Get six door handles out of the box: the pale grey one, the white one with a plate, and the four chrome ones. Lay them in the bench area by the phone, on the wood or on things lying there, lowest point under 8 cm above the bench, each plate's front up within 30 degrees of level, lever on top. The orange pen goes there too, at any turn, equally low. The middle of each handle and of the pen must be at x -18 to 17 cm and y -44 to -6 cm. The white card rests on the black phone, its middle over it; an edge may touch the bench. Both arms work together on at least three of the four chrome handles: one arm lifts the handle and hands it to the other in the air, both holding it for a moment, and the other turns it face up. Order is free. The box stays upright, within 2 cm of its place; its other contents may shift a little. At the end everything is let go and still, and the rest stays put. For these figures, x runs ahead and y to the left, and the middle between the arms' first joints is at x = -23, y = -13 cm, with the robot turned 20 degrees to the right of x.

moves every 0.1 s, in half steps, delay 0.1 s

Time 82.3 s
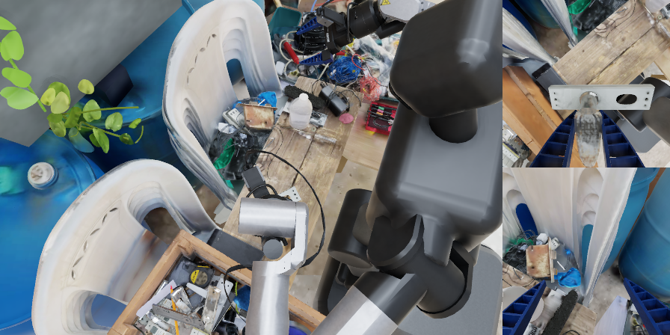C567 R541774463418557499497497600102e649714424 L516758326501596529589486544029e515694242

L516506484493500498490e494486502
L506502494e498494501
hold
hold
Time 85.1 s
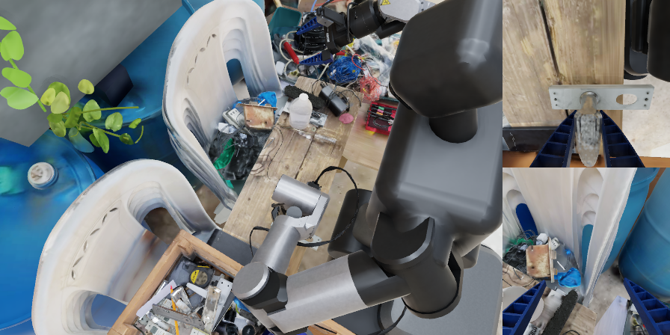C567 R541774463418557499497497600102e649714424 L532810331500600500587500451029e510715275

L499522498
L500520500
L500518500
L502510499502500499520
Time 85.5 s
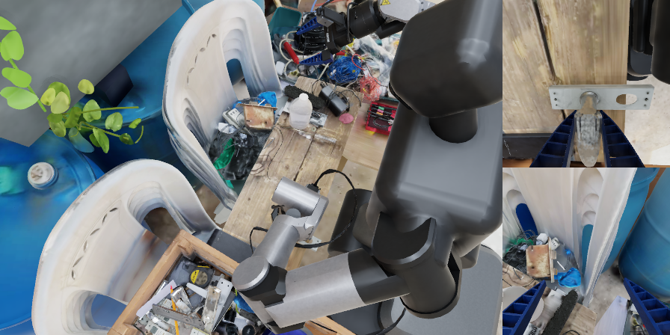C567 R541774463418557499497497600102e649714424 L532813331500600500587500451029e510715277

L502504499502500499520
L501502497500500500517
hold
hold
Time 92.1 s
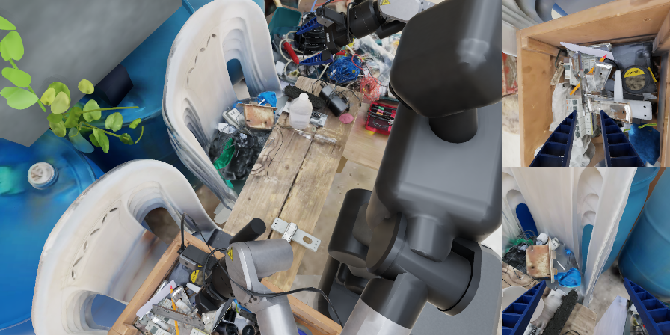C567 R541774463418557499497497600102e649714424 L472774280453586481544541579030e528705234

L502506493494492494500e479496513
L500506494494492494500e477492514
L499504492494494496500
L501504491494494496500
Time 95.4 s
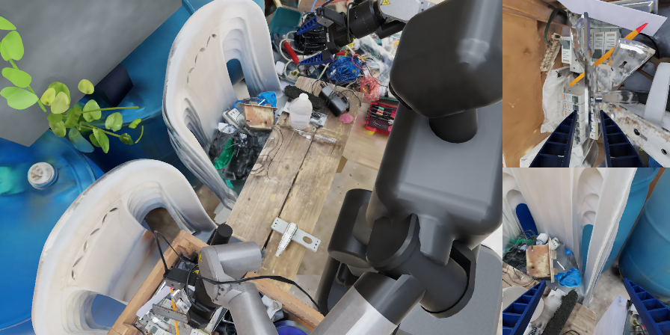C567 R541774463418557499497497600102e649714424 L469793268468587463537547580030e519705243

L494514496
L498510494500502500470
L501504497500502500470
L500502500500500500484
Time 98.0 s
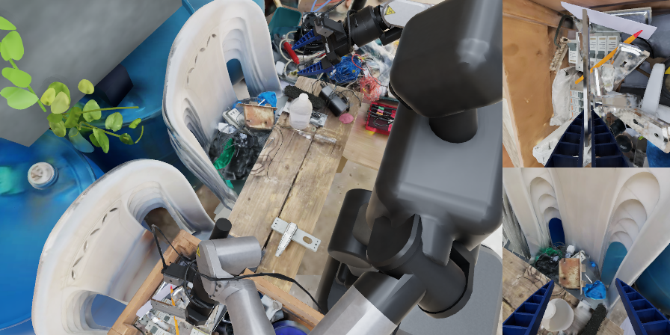C567 R536762442417554488485500599081e654710422 L469785270469588463538547580007e517700243

R495488472 L495478504
R495486472498496501500 L495478504
R497492480 L494486502
R498492482498496501491 L497484503e493480498
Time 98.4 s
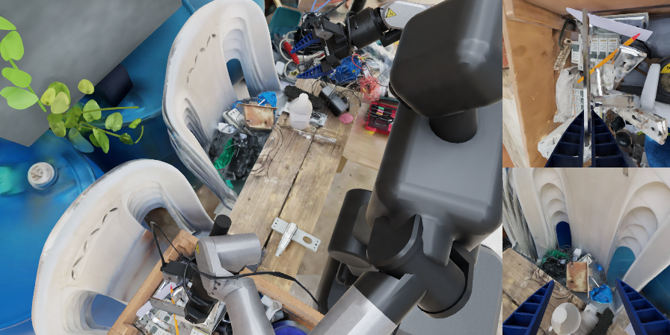C567 R535760437417554485483501599081e655709423 L469782271469588463538547580007e516698242

R496488476498496501491 L499480504e491476499
R495486472498496501495 L498476505
R495486472501494502500 L499476504
R495486472 L499476503
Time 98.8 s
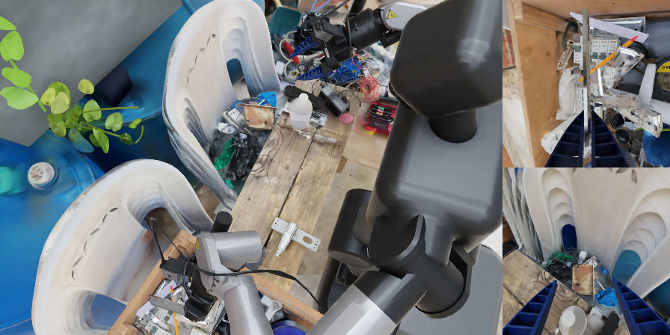C567 R534757432417553482480502598072e655709423 L470779272469588463538547580007e515696242

R495488472498496501500 L496476506
R494486470498494501500 L498476505
R495486472 L498476505
R496490482 L497482503e494476500
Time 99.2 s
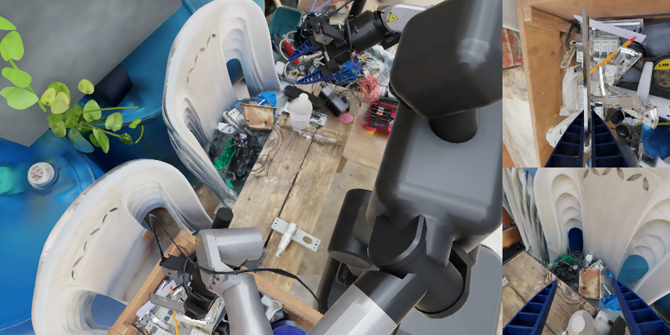C567 R533755427417552480478502597072e655708423 L470775273469588463538547580007e515693242

R497492480499496503491 L497482503e492474501
R496490476499496503491 L499478503
R495486472498496501494 L501474504
R495486472498494501500 L502474506
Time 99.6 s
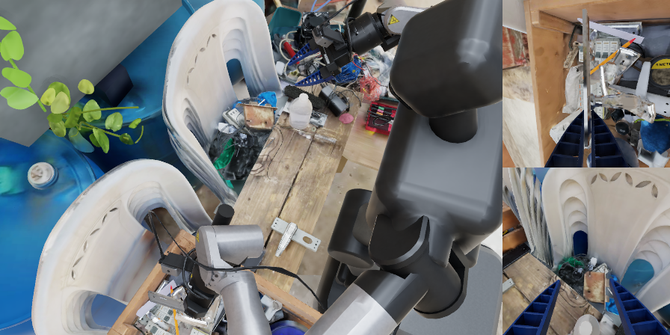C567 R532752423417551478476503597064e655708423 L471771273469588463538547580007e514690242

R495486472498494501500 L500474506
R492486471 L500474506
R494484470501494502500 L499474504e496470499
R494484470501494502500 L499474504e494466500
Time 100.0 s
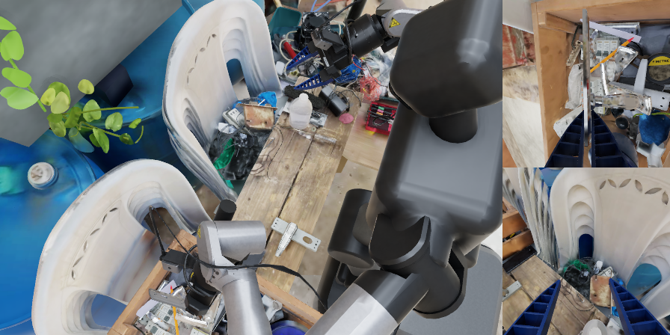C567 R531750418418551475472503596063e655708424 L471767274469588463538547580007e513687242

R496492482 L498482501
R495490480498496501491 L501484502
R496488476498496501491 L503480503
R494484470499494503495 L504474505
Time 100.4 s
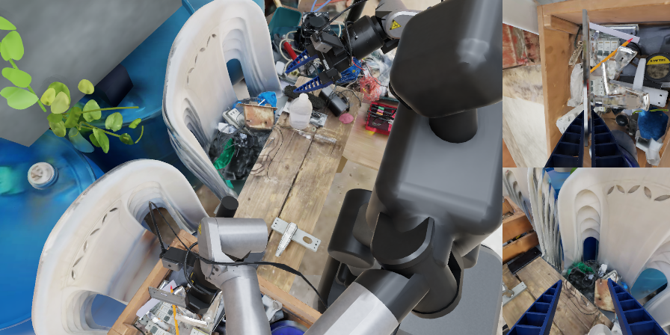C567 R530747414418550473471504596055e654708424 L472763275469588463538547580007e512683242

R495486472499494503500 L502474506
R495488474 L501478504e498470501
R496490476500496500500 L499480503e496468501
R497488478 L499480503
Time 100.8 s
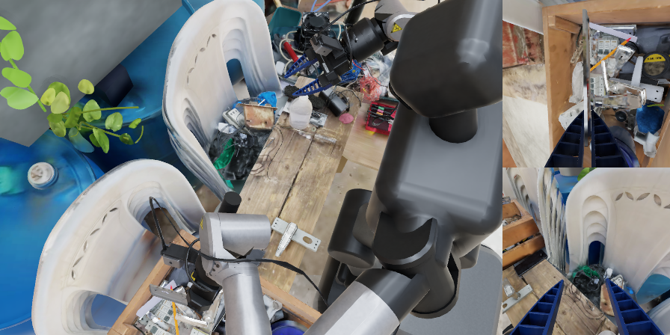C567 R529745409418549470468504595055e653709425 L473759275469588463538547580007e512680243

R496490482500496500500 L501482504
R496490482 L503484501
R496496489 L498490501
R498496488499498503495 L498490501
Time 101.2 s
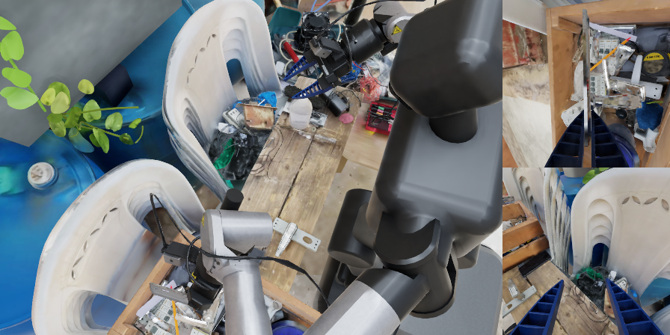C567 R529743406419549469467504594055e652709425 L474757276469588463538547580007e512677243

R498494488498498501495 L501488502e499478503
R498494488 L499486503e499474503
R498494488501496502500 L499488503
R498494488 L501490502
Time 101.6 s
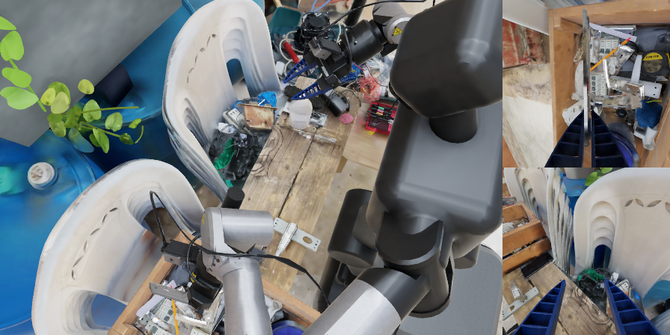C567 R528742404419548467465505594051e652709426 L474755276469588463538547580007e512675243

R499494490 L501490502
R499494490 L500488500
R498496488 L498488501
R498496488500498500500 L498490501e501480502
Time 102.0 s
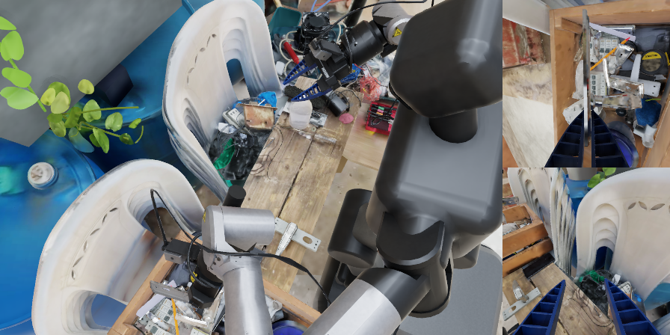C567 R528741403419548467465505594051e652710426 L475754276469588463538547580007e512674243

R498494488 L499490503e501478502
R499494490498496501500 L501488502
R499494490 L501490502
R497496492 L500490500
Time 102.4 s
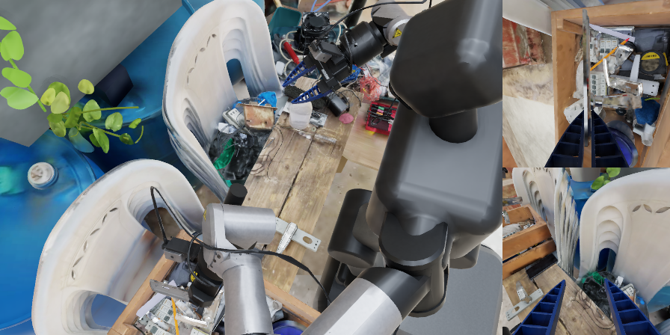C567 R528740401419547465463505593051e651710426 L475752277469588463538547580007e512671244

R497496492 L500490500
R499498492 L498492501
L498496501
hold
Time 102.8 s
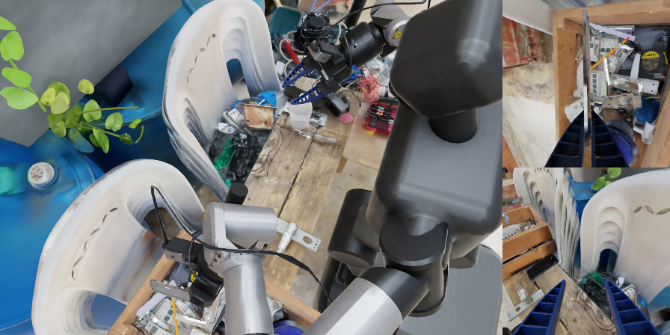C567 R527740400419547465463505593051e650711427 L475751277469588463538547580007e512671243

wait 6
R496500489500498500500 L501498510506502500494
R494500477499494503500 L506496517510502499494
R494498470497494503500 L507498521511502496494
R494500477499496503500 L506498517511504496494
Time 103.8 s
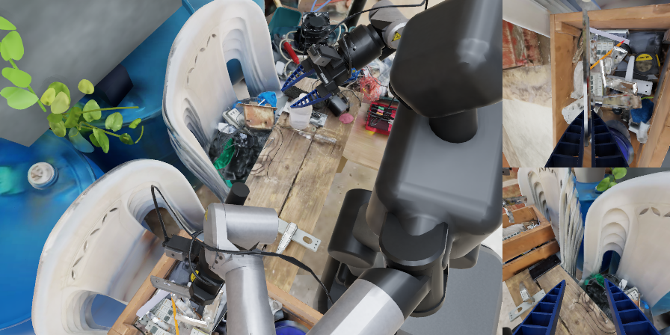C567 R527740396420546462460506592051e649712427 L476751280469590468539542582007e513670242

R493500475499496503500 L506498519511504496494
R492500471498494501500 L509498520511502496494
R494498470498494501500 L508498525513504495494
R492498471499494503500 L508496523513504495494
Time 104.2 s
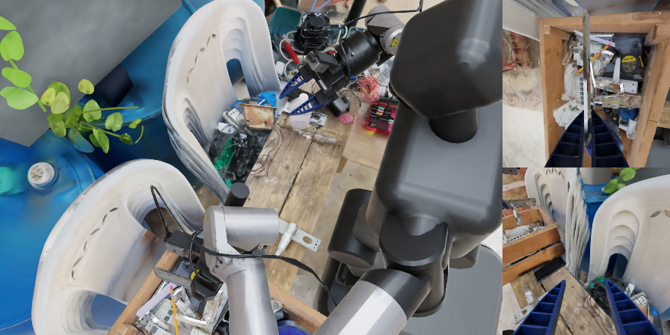C567 R525740391421545459457506590051e647714426 L477750284471593477542534584007e514668240

R494500470497494503500 L507496521513502495494
R494500470497494503500 L507498521513504495494
R493500473499494503500 L507498521513504495494
R490500472499494503500 L509498520511502496494
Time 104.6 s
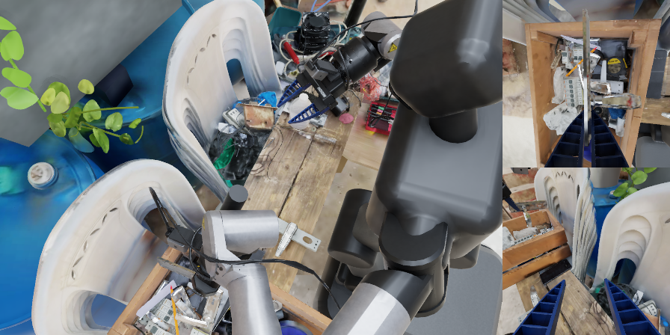C567 R524740385422543455453506588051e644717426 L479749288473595487545525586007e516666238

R492500471 L508498518511502496494
R492500471496496501500 L509498520511504496494
R493498468497494503500 L506496519511504496494
R495500480 L505498515509502497494
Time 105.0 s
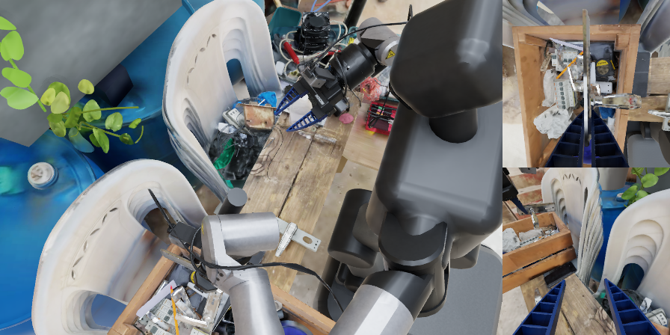C567 R523740379423541452450507586051e641720425 L480748292475597495547517586007e518665237

R495502480498496501500 L505498513510502499494
R493502475498494501500 L508500516511502496494
R493502473499494503500 L511500520511502496494
R493502473499494503500 L511498520511502496494
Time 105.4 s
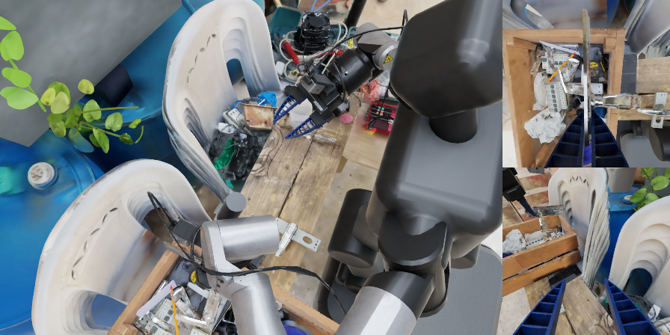C567 R522740374424540449447507584051e639723424 L481748295477597502548509587007e520664235

R492502471499494503500 L511498520511504496494
R492500471499496503500 L510498518513504495494
R495500480498496501500 L508498512509502497494
R495500479496496501500 L508500510508502497494
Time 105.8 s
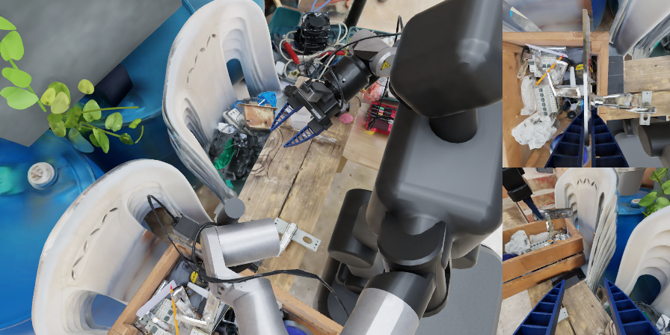C567 R520740369425538446444507582051e636726422 L483748298480597510550502586007e522663234

R494502477499496503500 L512500517511502496494
R492502471499494503500 L515500518513502495494
R492502471498494501500 L514500516512504498494
R493502473498496501500 L514500516511504496494
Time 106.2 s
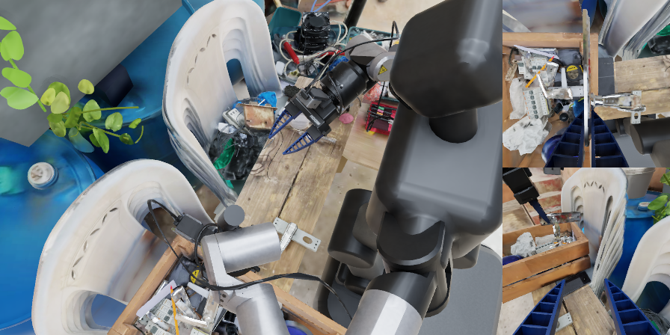C567 R519740363427537443441507580051e633728421 L486747302482597519552494585007e524662232

R493502473497496503500 L516500516511502496494
R495502479 L510498511509500497494
R495502480498496501500 L512500511509502497494
R493502475498494501500 L513500513511504496494
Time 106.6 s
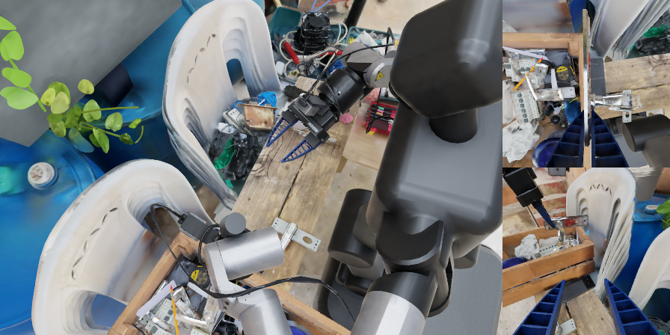C567 R518740358428534440439507579051e630730419 L488747305484595526553486583007e526661231

R492502471499494503500 L517502513511504496494
R492502471499494503500 L517502513511502496494
R493502473498494501500 L519502512511502496494
R493504473499496503500 L517502513511502496494
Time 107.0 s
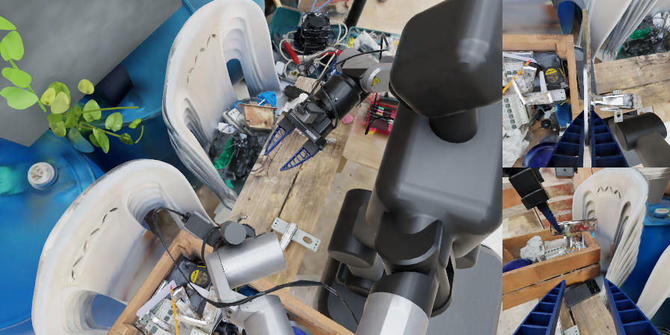C567 R517740353430533437435507576051e627732417 L491747308487593534555478581007e528659230

R495502480 L514502510509502495494
R495502480498496501500 L514502510509502495494
R495502480498496501500 L514502510509502497494
R495502479498496501500 L514502510509502497494
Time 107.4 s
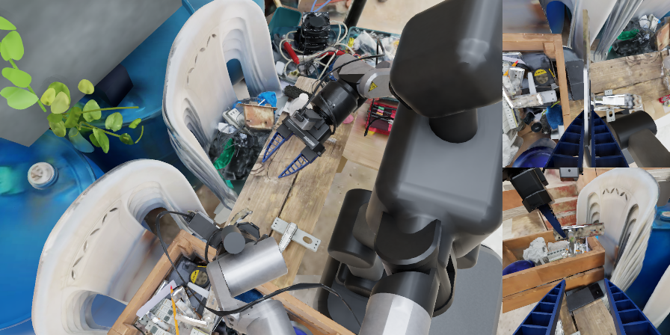C567 R516740348431531435433507574051e625734416 L494747310490591540556472578007e530659229

R495502480498496501500 L514502510509502497494
R494502483 L513502508509500497494
R495502485498498501500 L513502508507500496494
R497502486499496503500 L511502507505502496494
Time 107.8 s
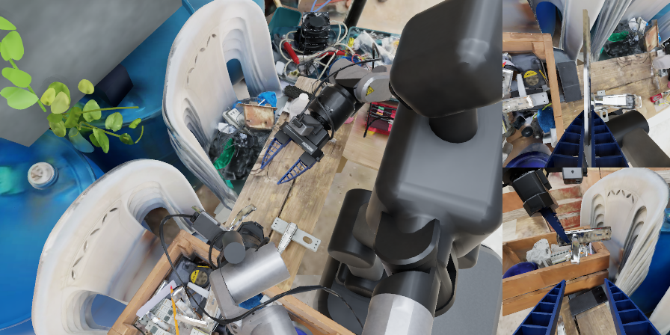C567 R515740344432530433431507573051e623735414 L496747312492589546556466575007e531658228

R496502489 L509502508508502497494
R497502492 L506502504
R497502492 L505502502
R497504492498498501500 L506500506504500499494
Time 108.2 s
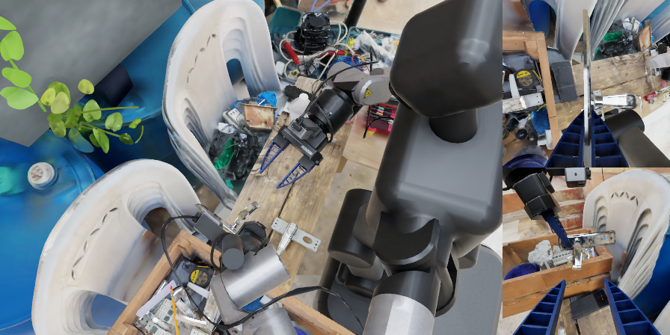C567 R514740342433529432430506572051e621736413 L498747313493587548557463574007e532658228

R497502491 L506500506
R497504492 L506502504506500498494
R497502491 L506502506506500498494
R497504491500498500500 L508502504503500497494
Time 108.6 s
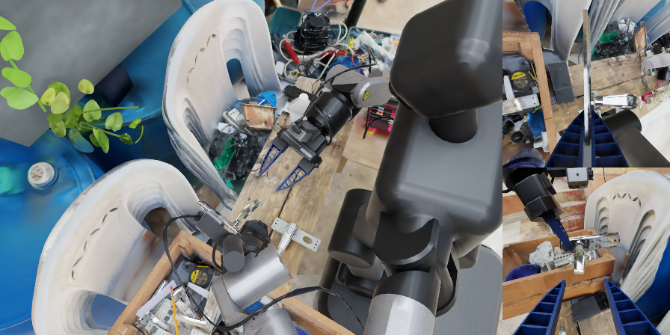C567 R514740341433528431430506571051e620736413 L499747314494586551557461572007e532658227

R497502491 L506502504504500499494
R497502492498498501500 L506502504506500498494
R499502492 L508502504
R497504492 L506502504504500499494
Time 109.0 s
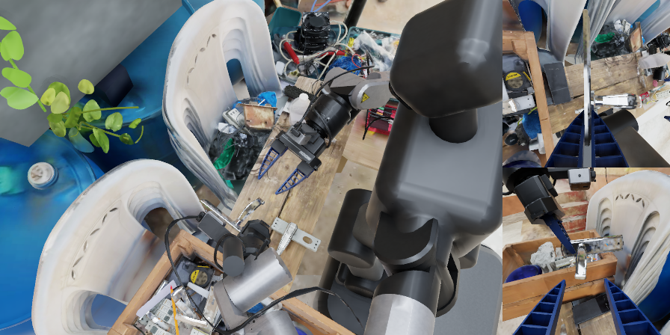C567 R513740339434527430429506570051e619737412 L500747315495584554557458571007e533657227

R497502491500498500500 L506500506506502498494
R498502494 L505500502
hold
hold
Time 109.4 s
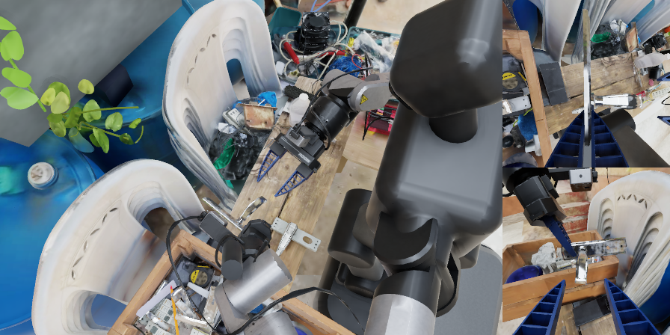C567 R513740338434527430428506569051e618738411 L501746316496583555557456569007e533657227

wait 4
R492504488
R482508479499500503500
R474510469
R471512465497502503500
